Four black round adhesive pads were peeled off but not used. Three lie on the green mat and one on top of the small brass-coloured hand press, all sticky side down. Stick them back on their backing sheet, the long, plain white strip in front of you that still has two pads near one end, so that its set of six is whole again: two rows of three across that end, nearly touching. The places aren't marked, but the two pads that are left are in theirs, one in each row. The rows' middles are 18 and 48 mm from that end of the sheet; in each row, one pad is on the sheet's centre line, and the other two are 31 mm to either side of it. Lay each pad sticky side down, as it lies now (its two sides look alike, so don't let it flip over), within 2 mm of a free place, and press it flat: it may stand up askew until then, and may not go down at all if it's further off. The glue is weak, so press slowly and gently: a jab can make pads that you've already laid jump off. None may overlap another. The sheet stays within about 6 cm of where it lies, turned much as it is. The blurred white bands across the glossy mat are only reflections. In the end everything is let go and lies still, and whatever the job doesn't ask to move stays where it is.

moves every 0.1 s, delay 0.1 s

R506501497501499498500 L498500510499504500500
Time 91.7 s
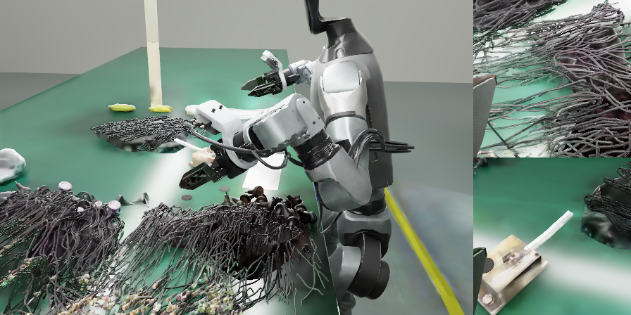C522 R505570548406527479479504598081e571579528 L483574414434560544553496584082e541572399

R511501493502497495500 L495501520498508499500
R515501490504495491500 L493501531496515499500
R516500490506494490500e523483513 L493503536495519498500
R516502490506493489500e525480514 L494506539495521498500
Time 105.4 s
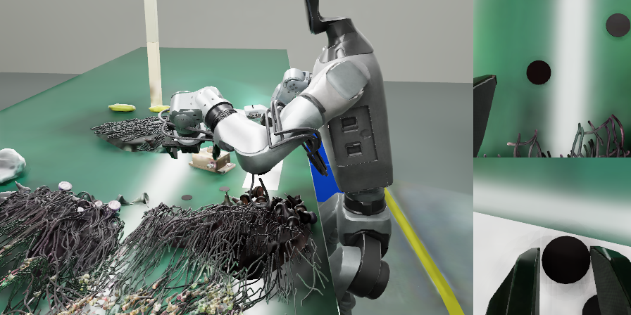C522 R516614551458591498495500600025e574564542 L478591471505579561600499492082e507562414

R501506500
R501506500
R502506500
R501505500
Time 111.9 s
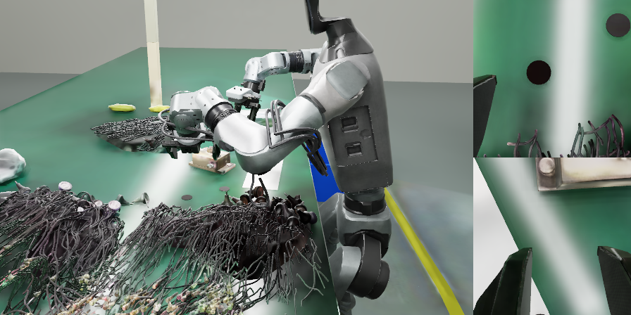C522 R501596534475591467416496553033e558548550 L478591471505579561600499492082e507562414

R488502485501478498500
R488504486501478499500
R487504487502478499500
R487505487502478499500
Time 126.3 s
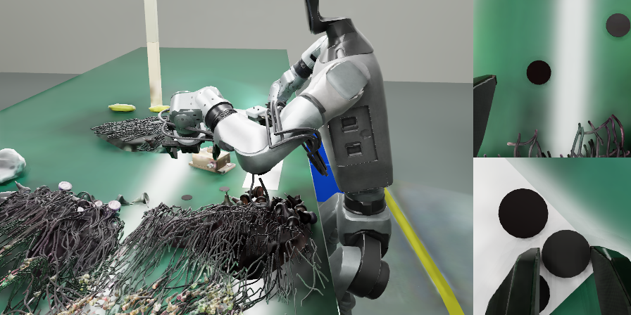C522 R518616558467591476443501582025e561540551 L478591471505579561600499492082e507562414

R500500500500501500511
R500499501501501501506
R498500502
R498500502
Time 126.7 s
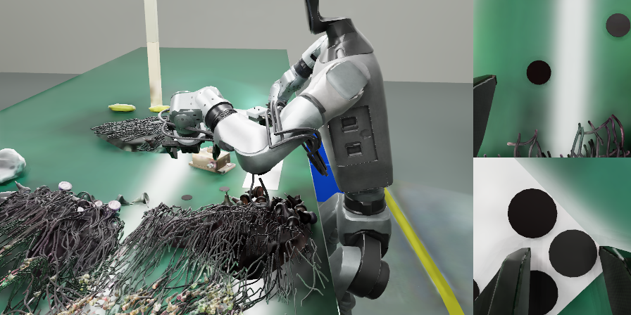C522 R519616558467591475442501582034e561540551 L478591471505579561600499492082e507562414

R499500502
R498497501
R498494501
R499492499
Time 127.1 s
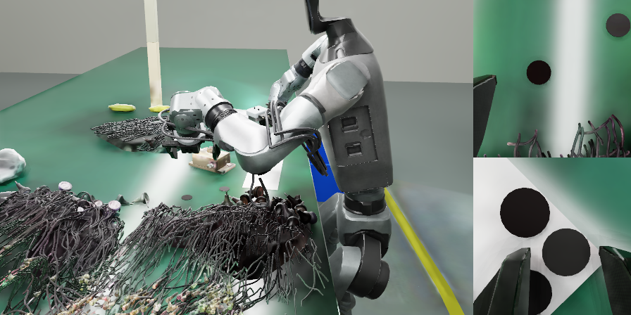C522 R519616559467592477443500583035e561540551 L478591471505579561600499492082e507562414

R499492498
R499494498
R499496498
R499498498499499500472
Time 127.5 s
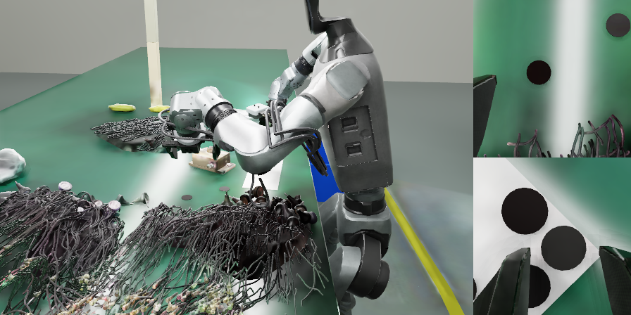C522 R518614558466591477443500583035e561538551 L478591471505579561600499492082e507562414

R500499499499499500472
R500501499499499500485
R499502499
R499503498
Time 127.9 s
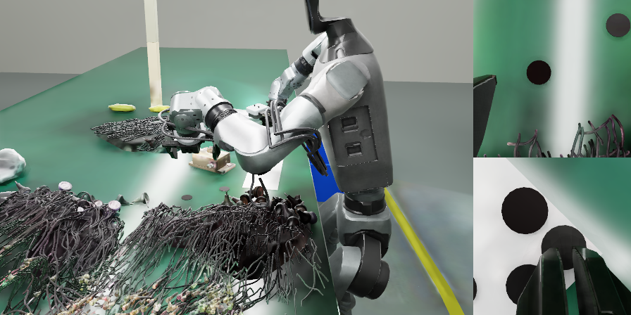C522 R518615558466591477444500583005e561539551 L478591471505579561600499492082e507562414

R499502499
R500502499
R500502499
R500502498
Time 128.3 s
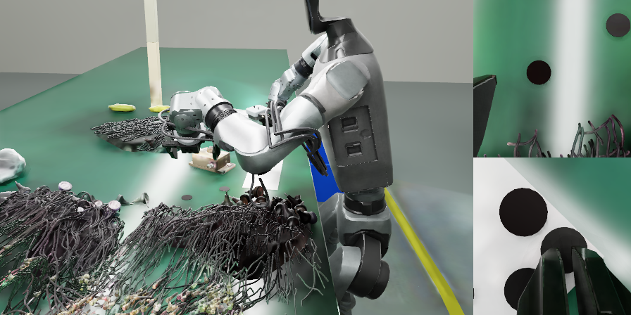C522 R518616558466591477444500583005e561540551 L478591471505579561600499492082e507562414

R500502499
R500502499
R500501499
R500501498
